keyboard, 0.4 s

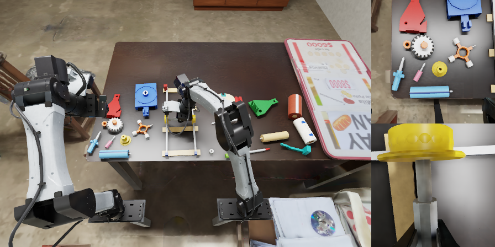R -14 789 492, -26 96 -1, -4 0 100, 16. L -307 537 372, -1 89 46, 100 -1 3, 98. Camera 843, 1 86 51, 100 -2 0

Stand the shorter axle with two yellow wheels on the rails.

R> a1 f9 s2 k1 q1 j3 x16
